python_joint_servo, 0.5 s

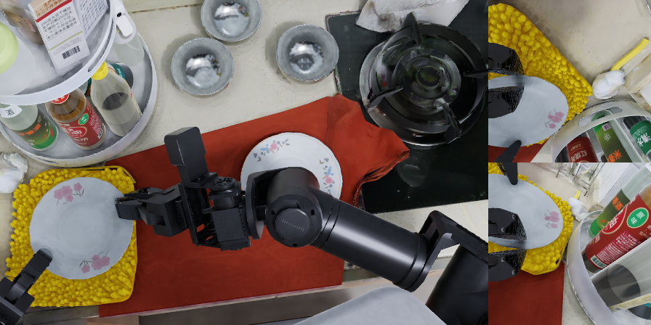R joints -35 -8 59 -91 -86 36 -36, 397 238 42, 33 69 -64, 43 -71 -55, 12. L joints 49 40 38 -124 114 40 31, 318 376 41, 61 -22 -76, 44 -70 56, 13. Camera 158 64 1044, 27 -4 -96, -13 -99 0
right.servo_j([-0.606, -0.135, 1.033, -1.594, -1.500, 0.621, -0.621])
right.gripper.move(0.012)
left.servo_j([0.853, 0.696, 0.669, -2.169, 1.994, 0.693, 0.541])
left.gripper.move(0.013)

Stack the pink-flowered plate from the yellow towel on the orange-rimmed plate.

right.servo_j([-0.487, -0.411, 0.956, -1.945, -1.619, 0.523, -0.775])
right.gripper.move(0.000)
left.servo_j([0.730, 0.803, 0.506, -2.295, 2.070, 0.643, 0.698])
left.gripper.move(0.000)
